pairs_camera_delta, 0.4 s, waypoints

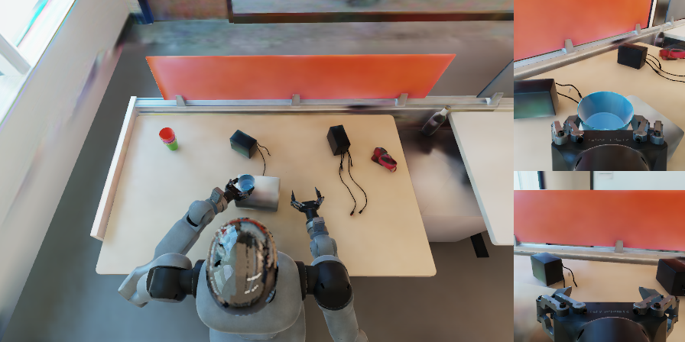R 212 79 1274, -14 -74 66, 99 -15 4, 102. L -42 56 1305, 59 -38 71, 75 57 -32, 75. Camera 1366, -2 -46 -89

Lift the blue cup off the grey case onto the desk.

L: position x=-9 y=-7 z=-18 rotation rx=-0.3 ry=+0.0 rz=-0.3 grip=-13
